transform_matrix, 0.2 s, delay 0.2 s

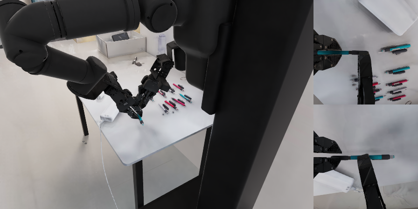R 268 156 56, 12 49 -87, 20 84 50, 10. L 203 180 57, 17 -52 -83, -17 -85 50, 11. Camera -522 504 617, 73 -42 -54, -49 -87 1
right matrix: -0.973 0.198 0.119 0.268 0.231 0.843 0.485 0.156 -0.005 0.500 -0.866 0.056; gripper: 0.010
left matrix: 0.969 -0.175 0.173 0.203 -0.060 -0.850 -0.523 0.180 0.239 0.496 -0.835 0.057; gripper: 0.011

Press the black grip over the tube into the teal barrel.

right matrix: -0.971 0.205 0.124 0.266 0.239 0.840 0.486 0.153 -0.004 0.502 -0.865 0.056; gripper: 0.000
left matrix: 0.969 -0.176 0.176 0.204 -0.059 -0.849 -0.525 0.179 0.242 0.498 -0.833 0.057; gripper: 0.000
